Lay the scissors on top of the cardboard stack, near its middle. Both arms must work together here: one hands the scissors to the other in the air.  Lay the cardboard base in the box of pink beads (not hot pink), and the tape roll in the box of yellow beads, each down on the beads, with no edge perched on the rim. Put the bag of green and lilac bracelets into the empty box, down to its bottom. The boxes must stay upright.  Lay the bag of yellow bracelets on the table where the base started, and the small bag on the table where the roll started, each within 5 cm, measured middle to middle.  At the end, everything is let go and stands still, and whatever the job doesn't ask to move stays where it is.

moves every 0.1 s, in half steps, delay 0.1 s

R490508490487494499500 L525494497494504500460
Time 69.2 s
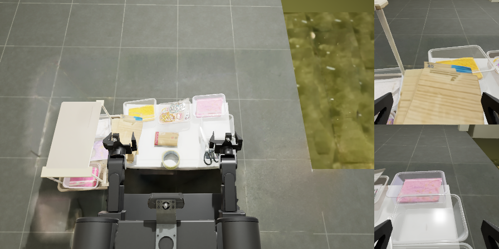C567 R552788360501532595600497500099e563790239 L432791359497534594600501503099e425790238

R479518479476490499500 L549486495489510500460
R469514472466484495460 L590470491484518499464
R466514466456478493460 L612458489482522499484
R463506469453474493460 L617446495483522497500
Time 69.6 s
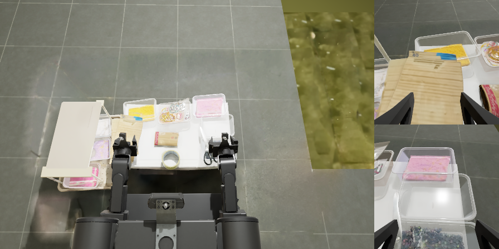C567 R547795354495554584600496509075e565789241 L443792355503548588600502495051e427790239

R467502473452476492468 L615444498484520499500
R463506475453476493484 L592456498490516499500
R459512473456476496500 L574464499493514496500
R470528493472484497500 L534480500496506499500e496498527
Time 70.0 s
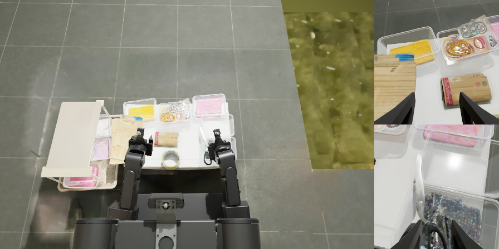C567 R540799347486581556596498527032e569788249 L462786353514559580598500482049e434791247

R482544513487494499500 L511482506e483496520
R493540507493498499500 L504490504
R494520500e511496506 L496494504
Re511496506 L500492503
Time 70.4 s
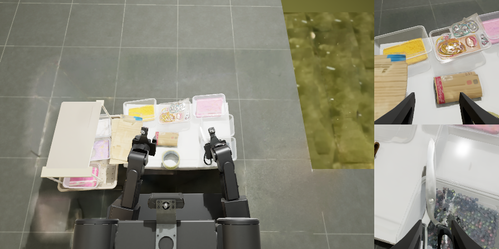C567 R536805348484586547595500532032e569788254 L465785353515560578598500481049e433791249

L501492504
R503496503 L501492504
R501496501 L500494503
hold
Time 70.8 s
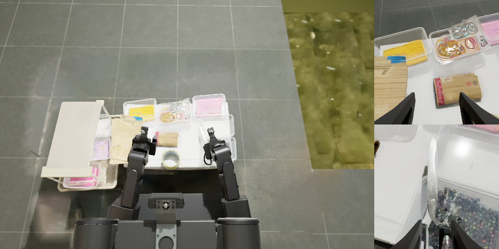C567 R536805348484587547595500532032e570787254 L466784353516559579598500480049e433791250

hold
hold
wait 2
R494522509500500500506
R490542518500498500506
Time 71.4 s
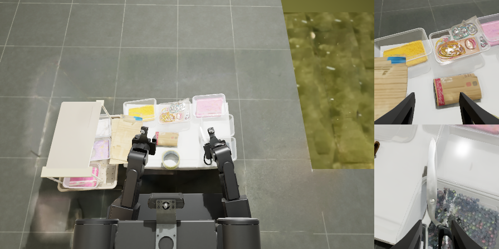C567 R536805348484586548595500532033e571787254 L466783354516559579598500480049e433791250

R490552516
R492546511
R493536510
R493532510
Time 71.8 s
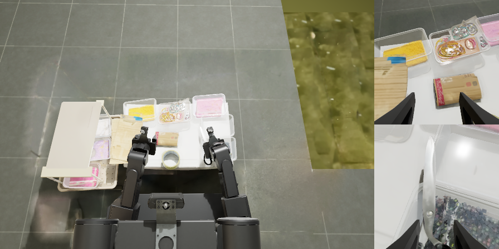C567 R536812352483586548595500533037e571787256 L466783353516559579598500480049e433791250

R492520506497500497463
R493520499496500499463e500498506
R493520493494500500477e501500501
R496520490494498500490
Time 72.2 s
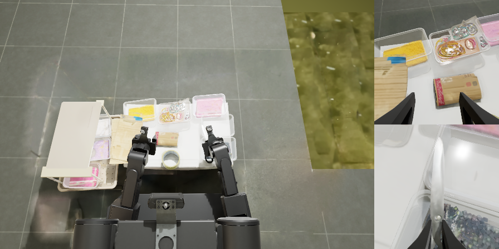C567 R535812354484585549595499533011e571787258 L466783353516559579598500480049e433791250

R496518490494498500490
R497520492496500499490
R497516494
R497516492
R497516492
R497516492
R497516492
R497516492
R497516492
R497516492
R497516492
R497516492
R497516492
R497516492
R497516492
R497492492496498499490 L517498503504512504500
R496468493 L534494508511524508500
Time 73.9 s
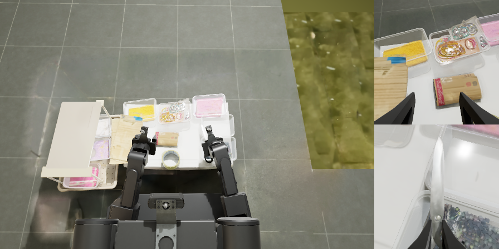C567 R535812354483586549594500533011e571787258 L466783354517559579598500479049e432791251

R496448507503482497490 L550494512517534514500
R492434523513468498490 L560500514519538515500
R505430544524456493490 L565504514516540515500
R503436548527448493490 L564504515514540517500
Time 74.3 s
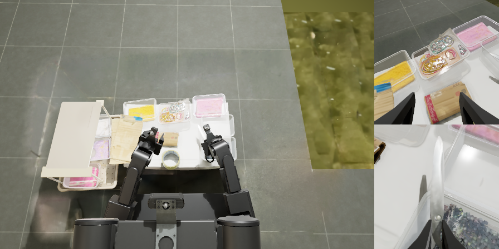C567 R533806354477586546588498548011e576784262 L477780356532549581589512457049e426789255

R503456540523446491490 L562502516517540517500
R506468537520446491490e574440559 L561504515517540517500
R505470532520444491490e567436560 L561506515517542517500
R509470534521446490490 L560504516517540517500
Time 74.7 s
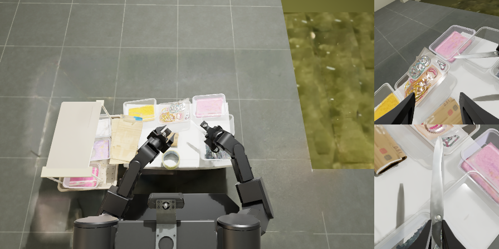C567 R531798361461579546561485578011e589774273 L491777358551542575571529436049e420786266

R505468535521446493490 L558504518517538517500
R503472534521446490490 L560506516519538518500
R509472537520448489490 L545510517514530517500
R507470535520446491490 L534510517511524514500
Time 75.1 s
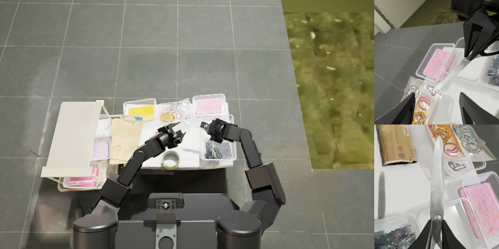C567 R530793366446575538523470593011e597762286 L504775360568537564547545424049e417781279

R505466538521446490491 L516514510504512510500
R505464538520448491491 L500516506500502506500
R500460537520448491491 L496514501
R502462535518450490491 L496516501
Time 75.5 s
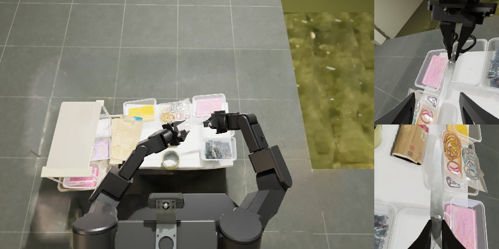C567 R530788372436573524484457589011e599748299 L508775362571537560539550423049e417778285

R505472530515462490491 L496516501
R503480523511474491491 L496516501
R504492510506486494491 L497510500
R504500501 L497506500
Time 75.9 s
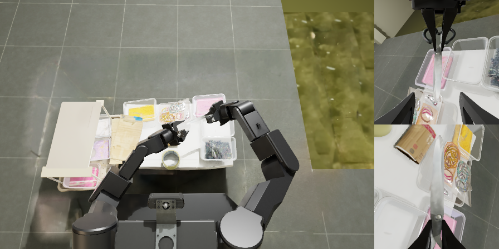C567 R530783377434574515462451578010e599733309 L507775362571537560539550423049e417778285

R503494503 L497504500
R501492504
R501492504
R501492504
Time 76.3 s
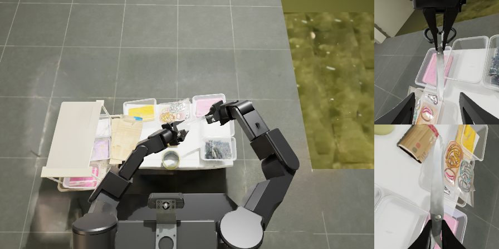C567 R530784377435575514461451578010e599732310 L507776362571538560539551423049e417778285

R500492503
R500494503
R500496500
hold
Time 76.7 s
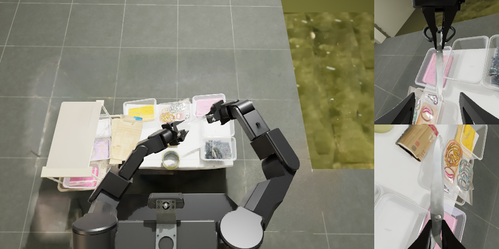C567 R531783378435575514460451578010e599732310 L507776362571538560539551423049e417778285

hold
hold
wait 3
L514514511497498503500
L529524525497496503500
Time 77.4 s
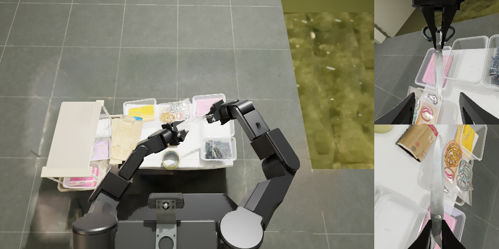C567 R530783378435575514460450577010e599732310 L507776362570538560538551423049e417778285

L543530534496496501500
L554522533496498501500
L543510534
L531502528
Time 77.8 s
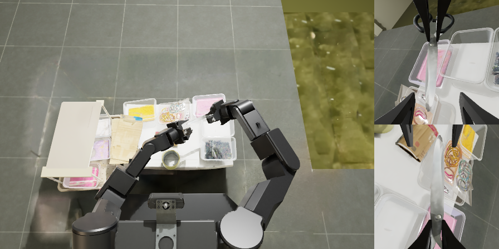C567 R530783378435575514460450577010e599732310 L512784367567543561539549422049e423778287

L524502521
L526500520
L521492513501500499460
L516486507503500500460
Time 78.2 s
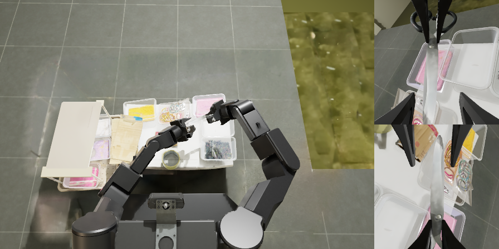C567 R530783378435575514460450577010e599732310 L515787370567543561539549422043e426777290

L511484506504500499464
L513486501503502497484
L514488500501502499489
L514488500501502499489
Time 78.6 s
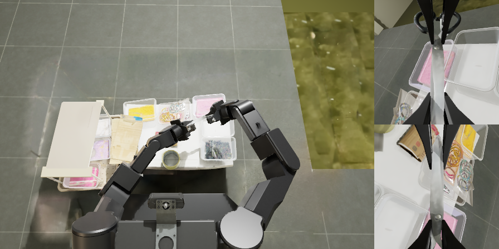C567 R531783378435575514460451577010e599732310 L515787372566543562540550423013e427777291

L514488500501502499489
L513490498
R494500500 L510490498
R494498500 L507492499
L507492499
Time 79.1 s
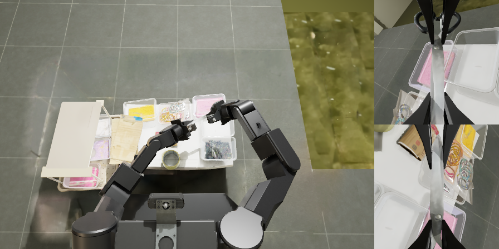C567 R531783378435575515460451577010e600732310 L516786372566543562540550423013e427777291

L507494499
L504494499
L504494499
L504494499
L504494499
L504496499
L504496499
L504496499
L504496499
L504496499
L504496499
L503496500
R497502500500500500527 L504496499
R497502500500500500527 L503496500
R499502499499500501522
R499506496499500501505 L492496506
R499508496 L489498506
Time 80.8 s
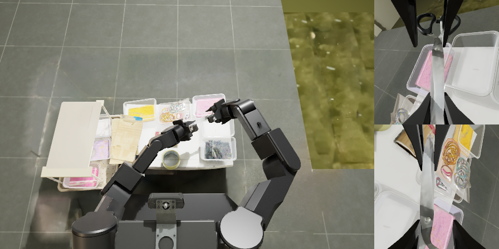C567 R531782379435575516461450577035e600731310 L518786371567543561539550422013e428777291

R499508496 L489498506
R499508496 L490500504
R514490491 L490500504
R528474488 L492500503
R541460490 L493502504
R555452498 L489510506
R547460507503504497500 L462522493493490499490
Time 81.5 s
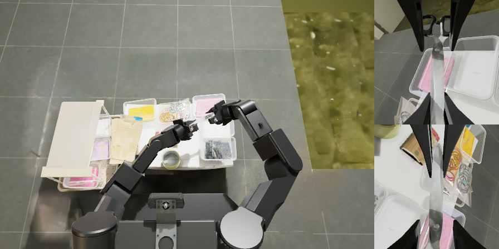C567 R533780375434574513460451577036e601730309 L518784371568541561539551423013e427777291

R526466511504502499500 L436528482491482494490
R513480510 L403530461489472489490
R513486507 L384542444484464487490
R497498503500508494500 L376532440486458483490
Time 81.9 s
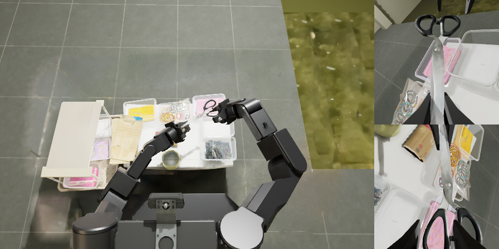C567 R536777376434574513460451577036e603729308 L506785368560540569553545428013e423781281

R480510500497512492500 L378522442487456479490
R441526489490516493540 L381520442487454479490
R411552474480520489540 L378524442486452480490
R395558470477524489534 L379526440484452479490
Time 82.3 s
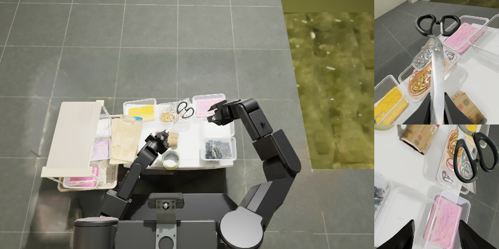C567 R532781375445582517465459584059e598735308 L481789359541539582579530447013e418787258

R399558477476532487515e401592507 L378526442484450479490
R404560481472536486506e420550513 L379524443484450479490
R429576478469534472500 L384524442486452477490
R423576475467536476500 L391522443487458479490
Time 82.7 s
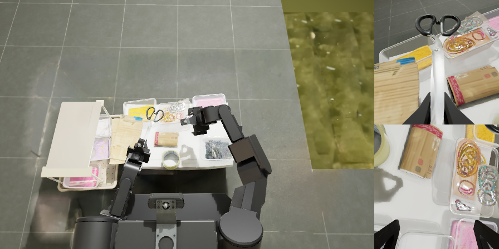C567 R511791370458590514481477596082e579752311 L456793349516543589596513476013e418788237

R406578464469530478500 L388526443487464482490
R408576463473522482500 L413532457490474490490
R419570471480518486500e425510513 L437540467493482496490
R456566485487512490500e458500512 L472546480494494497490
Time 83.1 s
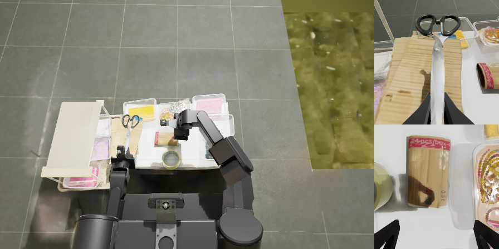C567 R493804365472596504501496600082e564758313 L437796342501547588600501498013e419787225

R487560493494502492500 L487556485493498499490
R509536506499502493500 L496548487492500500525
R510516504 L498532487493500501525
R504502504 L500522489494500500521
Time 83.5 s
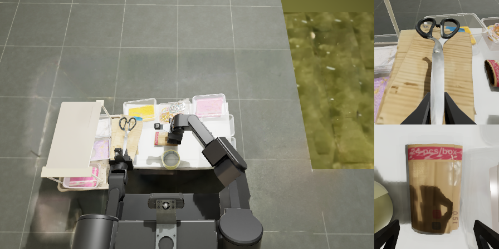C567 R489813363476597501504500600082e558758314 L435801341499547588600500501024e419786223

R504500504 L501522487494500500500
R504502504 L501522487493500501500
R503500503 L501522487493502501500
R501500504 L498518490
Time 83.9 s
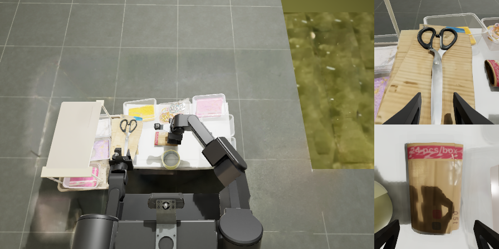C567 R489814363476597501504500600082e558758314 L435801341499547588600500501036e419786223

R500498503 L499512493
R501498504 L499506496
hold
hold
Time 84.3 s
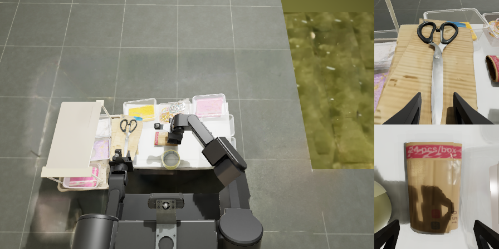C567 R489814363477597501504500600082e557758315 L435803340499548588600500501036e419786222

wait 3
R483490497500500494507 L500484500
R466478497500500489507 L500466500
R441474495498498490500 L500440497
R433478494498498490500 L500424494507498499500
R460506495e468476521 L501428493507498499500
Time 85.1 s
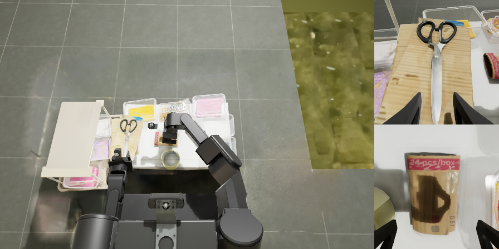C567 R483810363486599501504499600088e552756317 L435799338500551586600500500036e418786222

R484530496e489480514 L500438489506500500500
R511528500 L497460492
R516516501 L494476497
R508506500 L494488500
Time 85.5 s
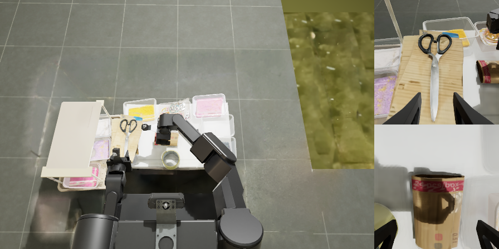C567 R478813362486599500503500600088e546753319 L436791336500550587600500499036e418785221

R508504500 L496490501
R508504500 L496490501
R508504500 L496490501
R508504500 L496492501
R507502501 L499494501
hold
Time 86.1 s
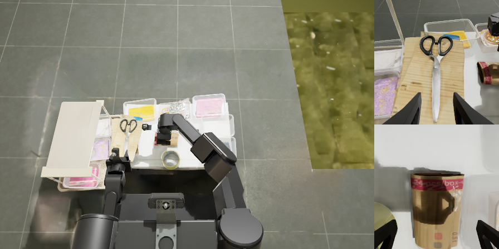C567 R478813363487599500503500600088e547753319 L435790336500549587600500500036e418785221

hold
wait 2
R497518500
R496538499
R497550497
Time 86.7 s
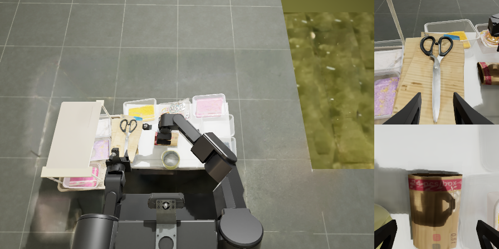C567 R479815364486599501504499600088e547753319 L435790336500549587600500500036e418785221

R494548494
R484536490
R482526490
R484522493
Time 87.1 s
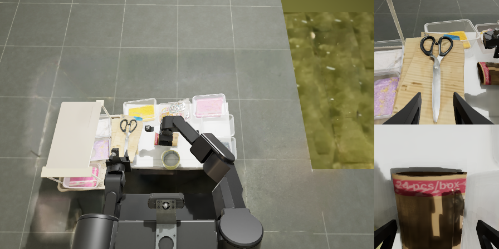C567 R480823364487599501505499600088e545753319 L435790336500549587600500500036e418785221

R487522493
R489512494500500500495
R487504493500498500495
R484500493499498501495
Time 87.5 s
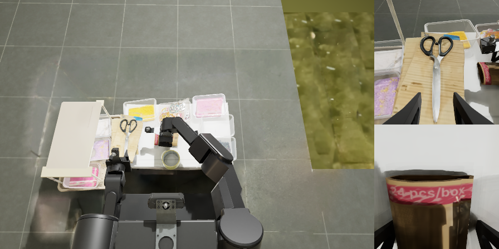C567 R480826364487599501505500600085e543753319 L435790336500549587600500500036e418785221

R487500493499498501495
R486500494499498501495
R486498494499498501495
R487498496500498500495
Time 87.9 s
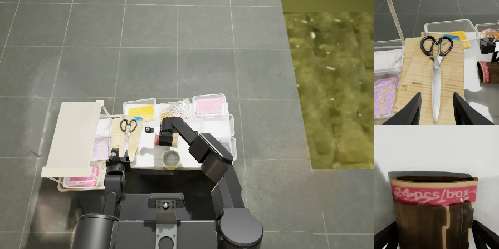C567 R479826364487599501505500600078e543753319 L435790336500549587600500500036e418785221

R491498497500500500495
R499500499500500500495
R499500499500500500495
R499500499500500500495
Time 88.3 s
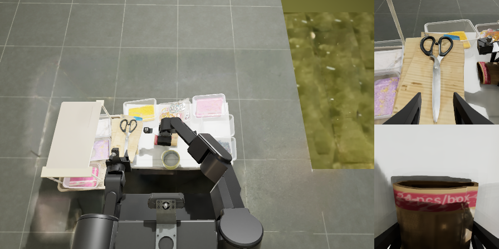C567 R478826363487599501505500600071e542753319 L435790336500549587600500500036e418785221

R499500499500500500495
R499500499500500500495
R499486499500500500508
R499474499
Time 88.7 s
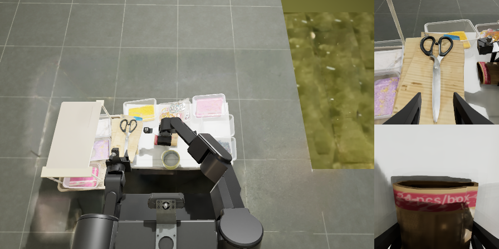C567 R478826363488599501504500600071e542753319 L435790336500549587600500500036e418785221

R494466500
R499466501e520492505
R504480504e517492506
R517492508
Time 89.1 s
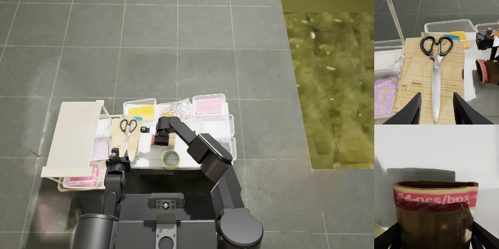C567 R475821361486599499504501600071e542753319 L435790336500549587600500500036e418785221

R517494514
R514494514
R514494514
R514494514
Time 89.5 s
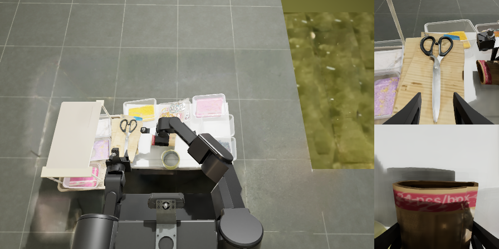C567 R475820361486599499503501600071e543753319 L435790336500549587600500500036e418785221

R511496511
R506496506
hold
hold
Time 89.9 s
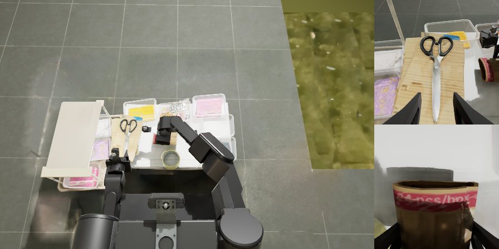C567 R477820362487599500504500600071e544752320 L435790336500549587600500500036e418785221

hold
hold
R511474500 L523504494494502500500
R520450497501500501500 L547508490489506503500
R531416500506498506500 L588508485483516503500
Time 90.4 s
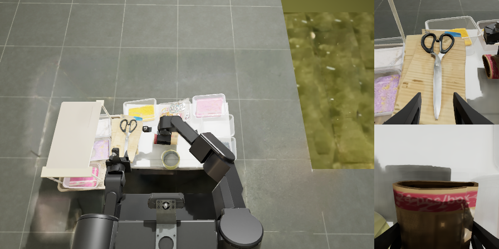C567 R479817363489599501504500600071e546752320 L436791335499552585600502500036e419786221

R542402500507496504500 L614512481476522502500
R560410519513494507500e586464509 L624506482472524503500
R577428539518494507500e591446513 L626502483470526505500
R605458564524494498500 L627502485469528503500
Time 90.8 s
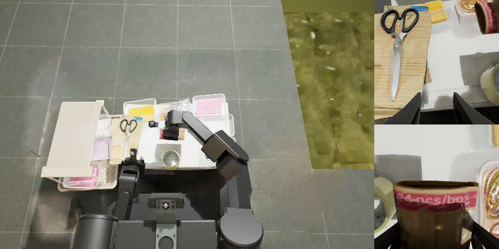C567 R489801365486599506502494600071e560750320 L455795330506570571599505487036e426788226

R604488568523494500500 L623504483468528505500
R598512566520496497500 L621508485468526505500
R601518568518498498500 L624514482468526505500
R608514575518498498500 L619520485473522504500
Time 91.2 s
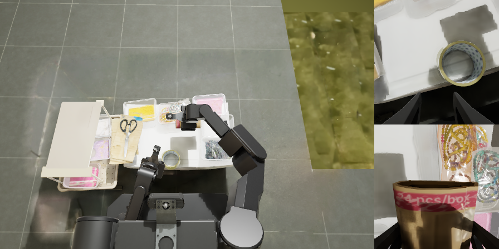C567 R508797379483596523496476597071e574741321 L477796325514585550595503469036e437791237

R614512575517498497500 L613520488477520503500e605498519
R604514583517500497500 L575536498486514503500e568498508
R593516588517500497500 L545544508491502497500
R572518593511500497500 L501544504494502506500
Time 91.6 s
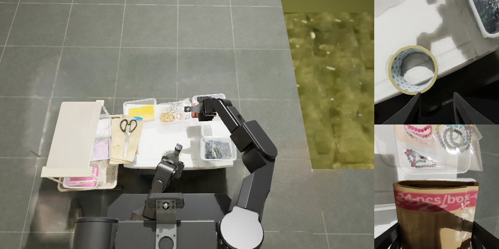C567 R527799395481591536492462592071e580733322 L496799324518590539591499459036e453791242

R559520594507502496500 L500524500496502504500e468502521
R530532563504504496500 L503504503e466502526
R502546527 L501502504501506504500
R499544499 L504504501
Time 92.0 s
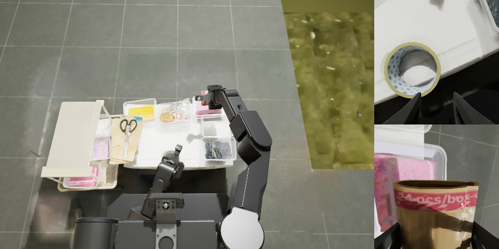C567 R537800411481588544492454588071e573725328 L495803324516591537592500460036e448792245

R504532490493504496500 L507504499
R497518492 L504502499
R491514494 L504500499
R489512494
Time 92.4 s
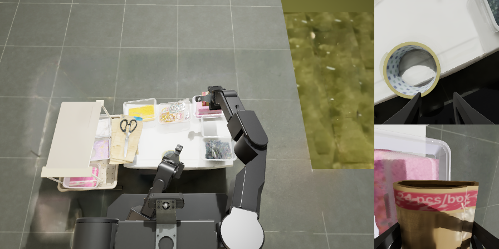C567 R539803412483589543492455589071e570725329 L495804324516592537591500459036e448792245

R486512494
R489510494
R494510494
R501508496
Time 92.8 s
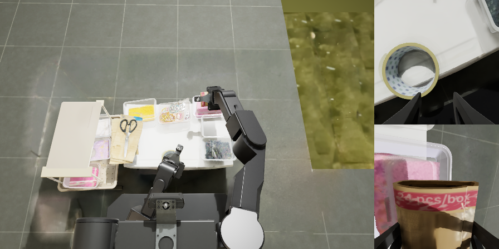C567 R537804411483589542492456589071e569726329 L496804324517592537591500458036e448792245

R501506496
hold
hold
hold
